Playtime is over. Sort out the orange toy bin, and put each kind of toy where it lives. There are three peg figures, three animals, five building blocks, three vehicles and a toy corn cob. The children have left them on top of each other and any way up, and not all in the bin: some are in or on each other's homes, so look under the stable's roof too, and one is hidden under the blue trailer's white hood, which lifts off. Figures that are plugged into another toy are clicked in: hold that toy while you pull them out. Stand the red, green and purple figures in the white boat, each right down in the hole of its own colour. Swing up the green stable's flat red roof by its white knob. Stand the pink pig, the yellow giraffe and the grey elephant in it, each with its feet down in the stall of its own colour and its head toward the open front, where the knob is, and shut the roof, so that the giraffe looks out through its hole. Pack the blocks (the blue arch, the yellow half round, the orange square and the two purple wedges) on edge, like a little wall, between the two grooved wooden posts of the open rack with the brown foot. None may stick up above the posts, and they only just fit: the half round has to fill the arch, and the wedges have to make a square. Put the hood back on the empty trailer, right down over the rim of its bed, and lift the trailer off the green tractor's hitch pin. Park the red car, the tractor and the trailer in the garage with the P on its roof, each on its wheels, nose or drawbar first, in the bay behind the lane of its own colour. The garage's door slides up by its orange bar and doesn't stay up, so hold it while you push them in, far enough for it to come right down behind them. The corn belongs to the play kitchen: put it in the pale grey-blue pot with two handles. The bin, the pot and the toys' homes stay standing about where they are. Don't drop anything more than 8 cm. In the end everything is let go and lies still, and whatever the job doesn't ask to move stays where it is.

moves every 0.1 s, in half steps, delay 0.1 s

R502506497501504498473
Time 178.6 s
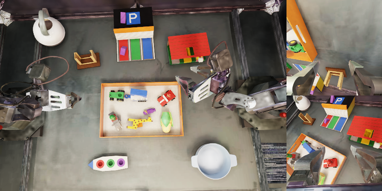C577 R531650306437554556577530557063 L430668284532588534405528516062

R505512494504510495473
R520522503506520492484
R530526511507528491500
R542532521510534487500
R550534527510536487500
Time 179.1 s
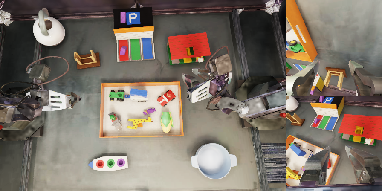C577 R537655308450555567586521547037 L430668284532588534405528516062

R551532525510534487500
R545530523510530490500
R539524518509524492500
R532520515506520492500
R528516512505518494500
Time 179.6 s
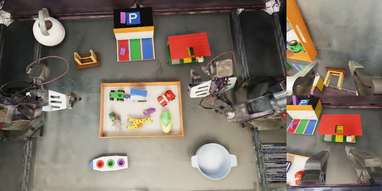C577 R547662313472553580596509527037 L430668284532588534405528516062

R525514510505514497500
R518508509504512498500
R517508508504510498500
R515506507501510498500
R515504510502510501500
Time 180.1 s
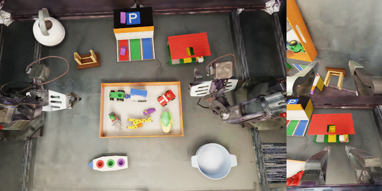C577 R551665315481552584598504520037 L430668284532588534405528516062

R517504511503510500500
R516504512503508500500
R512502507
R506500505
R505498504
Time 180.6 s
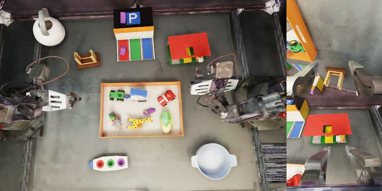C577 R553666316485551585599503516037 L430668284532588534405528516062

R505498504
R505498504
R506498502
R506500502
hold
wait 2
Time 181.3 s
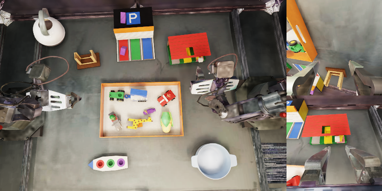C577 R554666316486551585599503515037 L430668284532588534405528516062

hold
R501502506
R501504511
R500512523
R496516530
R494516526
R497514523
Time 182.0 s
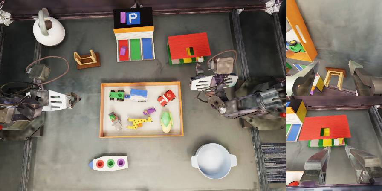C577 R554667320486550585599504514037 L430668284532588534405528516062

R496514518
R498514516
R496512515
R498510512
R498510512
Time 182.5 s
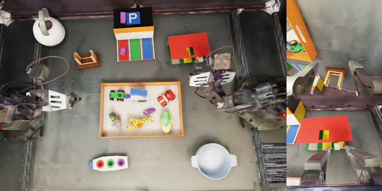C577 R554669324486550585599504514037 L430668284532588534405528516062

R496510512
R494508511
R497506508
R496504502
R497502500
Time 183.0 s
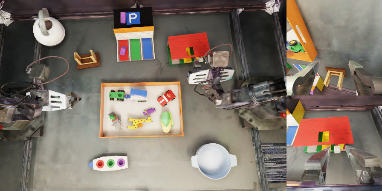C577 R553671327486550585599503514037 L430668284532588534405528516062

R498504499
R498504499
R497504500
R497502500500500500473
R498500499500500500473
R498500499500500500484
hold
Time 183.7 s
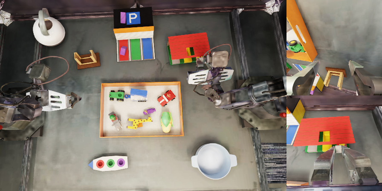C577 R553671327486550585599503515014 L430668284532588534405528516062

hold
hold
R500500500500500500506
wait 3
R498490503497500500500
R495482506494500501500
R493470509487500500500
R491462511483500499500
R492456514480500499500
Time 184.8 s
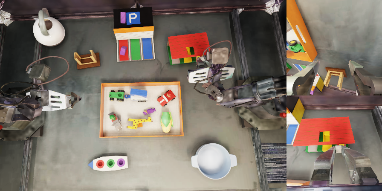C577 R553669327487555582599502515014 L430668284532588534405528516062

R492454514479500501500
R492454514478500503500
R491454518478502503500
R491456521478502503500
R490456523479500504500
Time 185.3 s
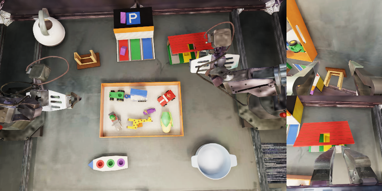C577 R553661329489569571599501514014 L430668284532588534405528516062

R490458525479500504500
R490456528479502504500
R491458531479502504500
R491460531479502504500
R490460535480502502500
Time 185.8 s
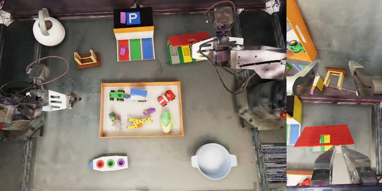C577 R552654333491581558599502514014 L430668284532588534405528516062

R491462537480502502500
R492466539480502502500
R490470538479500501500
R489470540479500501500
R492472542479502501500
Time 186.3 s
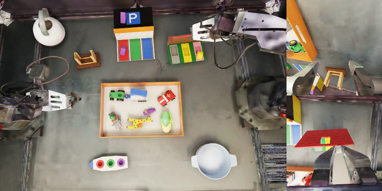C577 R551649339492590542599502513014 L430668284532588534405528516062

R491476544480502502500
R492476545482502501500
R491480547482502501500
R491482547482502501500
R494486546482502501500
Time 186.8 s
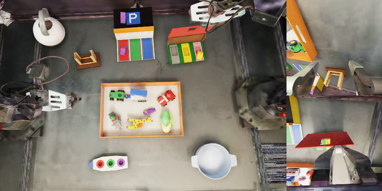C577 R550646346495597525599502512014 L430668284532588534405528516062

R495488545482502501500
R497490533489502501500
R498492532490500503500
R499494530490500503500
R499494530490500503500
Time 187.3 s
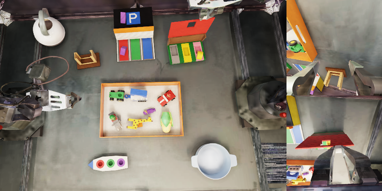C577 R550645352496599512599503512014 L430668284532588534405528516062

R501494524494502501500
R501496524494502501500
R503498525493500499500
R502498527490500500500
R504500521492500501500
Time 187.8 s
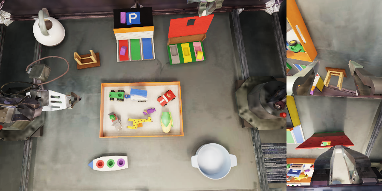C577 R549645355496600503599503511014 L430668284532588534405528516062

R503500515494500501500
R504500514
R504498511
R504498511
R504498511
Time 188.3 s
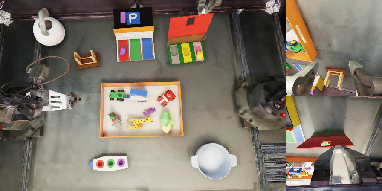C577 R549646356497600499599504511014 L430668284532588534405528516062

R505498509502502501520
R505500509500502500520
R502496507502500501513
R496494502
R494494501
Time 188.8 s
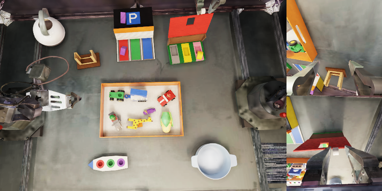C577 R551646358497600498599503510033 L430668284532588534405528516062

R496494499
R496494499
R496494499
R496494499
R497496498
R497496498
R498496499
R498496499
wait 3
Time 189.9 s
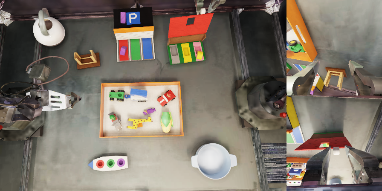C577 R550646358497600499599504511033 L430668284532588534405528516062

hold
R499494502
R496488505
R495476493
R494466482
R488470454498502499521
R480478435498504499521
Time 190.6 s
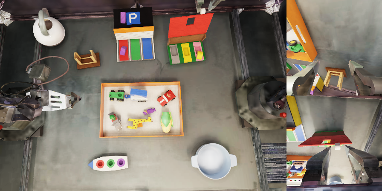C577 R549641356496600499599504511038 L430668284532588534405528516062

R483490435498504499512
R486506430
R490516426497504498500
R489522417497504498500
R494520437
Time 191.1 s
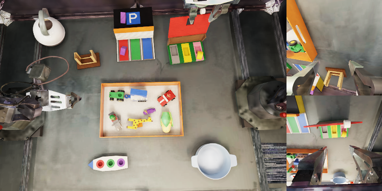C577 R544638342495600500599505509054 L430668284532588534405528516062

R493522438
R490528433495506496500
R484532421495506496500
R489526443
R491526444
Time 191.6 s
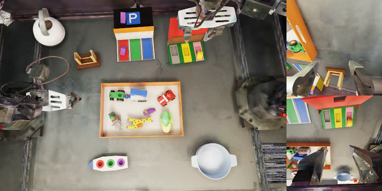C577 R540641327495600500600505507054 L430668284532588534405528516062

R490530438498504496500
R486534425498504496500
R492528445
R494530447498502496500
R492534440498506496500
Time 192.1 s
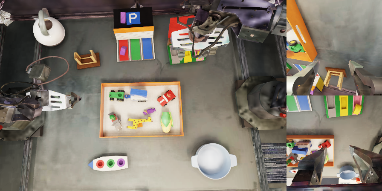C577 R536645314494600500600506505054 L430668284532588534405528516062

R486540425497504495500
R492532445498502493500
R493536448498502493500
R493544441498504493500
R487552426499504492500
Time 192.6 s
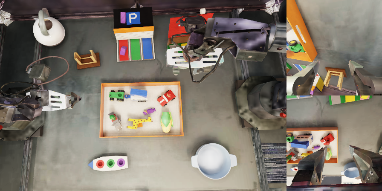C577 R532648302493600499600507503054 L430668284532588534405528516062

R494542447499502492500
R496544451499502492500
R494550447499506492500
R489556430499504492500
R497546449499502492500
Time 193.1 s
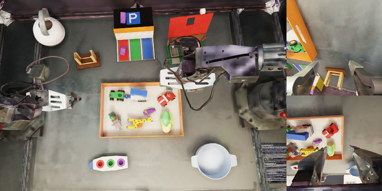C577 R528654288493600499600507500054 L430668284532588534405528516062

R499548450500502490500
R496552448500504490500
R491556437499504492500
R495546452501502493500
R494540462501502493500
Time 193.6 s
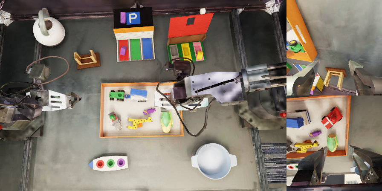C577 R525661275494600498600506499054 L430668284532588534405528516062

R494540469501504496500
R495540471501504496500
R497536475
R499532482501502493500
R500530487501502493500
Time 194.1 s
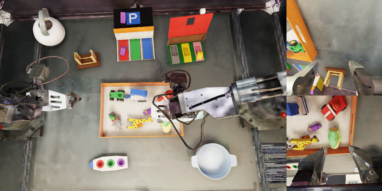C577 R523666268494600498600506498054 L430668284532588534405528516062

R502526491502502494500
R502524491502502494500
R500524490
R499526492501504496500
R501526493501504496500
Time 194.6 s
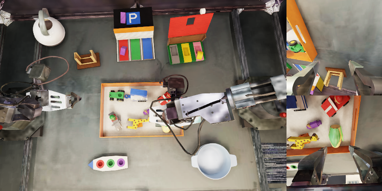C577 R522668265495600498600505498054 L430668284532588534405528516062

R502522497
R506518499502502494500
R504516501502502494500
R506516502502500494500
R508516503502500494500
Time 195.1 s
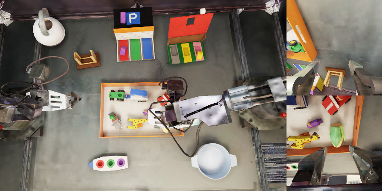C577 R521669264494600498600506498054 L430668284532588534405528516062

R508516503502502494500
R506512502
R504508501
R502504501
hold
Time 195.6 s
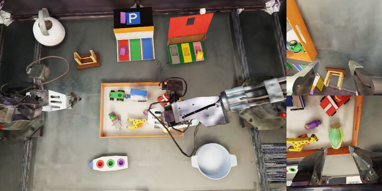C577 R521671264496600499600504497054 L430668284532588534405528516062

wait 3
R502508504
R502516507500502500500
R503530510
R501536511500504497500
R501534511
R503530512
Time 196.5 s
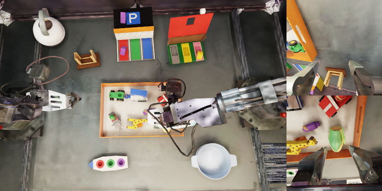C577 R521675265497600499600503497054 L430668284532588534405528516062

R504526511
R504524508
R505524509
R505518509
R504518508
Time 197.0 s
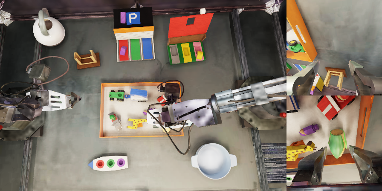C577 R521680265497600499600503496054 L430668284532588534405528516062

R502518507
R499512507
R502506507
R502504507
R502502507
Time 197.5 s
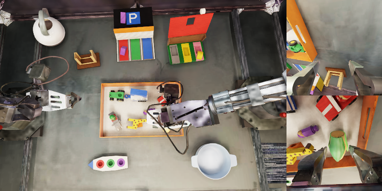C577 R521682265497600499600503496054 L430668284532588534405528516062

R502502507
R502502507
R502502507
R501502506500502500479
R503502502500502500479
R502500501500500500486
R502500501500500500487
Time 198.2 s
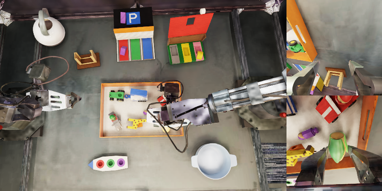C577 R521682266497600499600503495046 L430668284532588534405528516062

R500500500500500500488
R500500500500500500488
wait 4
R498494499
R496490499
R501466496
R505444491
R514412476
R523392462499498507490
R545392441498496506490
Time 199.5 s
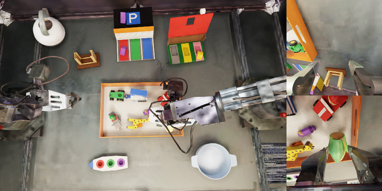C577 R524674265499600499600501494045 L430668284532588534405528516062

R560400431499494504490
R566428430500494503490
R568450434499494502490
R563464440499494502490
R541476461
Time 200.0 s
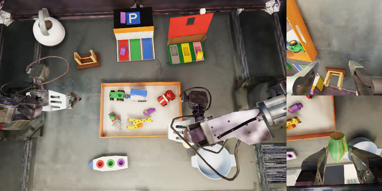C577 R537658252497600499600503497045 L430668284532588534405528516062

R545488459
R558498456500496500490
R569500445500494500490
R549498457
R544512461
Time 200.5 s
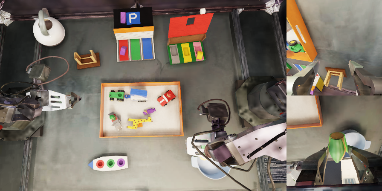C577 R548657243498600499600502499045 L430668284532588534405528516062

R548528459500496500490
R555534450
R550548453
R538554461
R531558471
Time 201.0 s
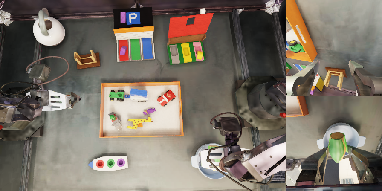C577 R558664235497600498600503500045 L430668284532588534405528516062

R522542479
R516538487
R510536490
R509536492
R509532492
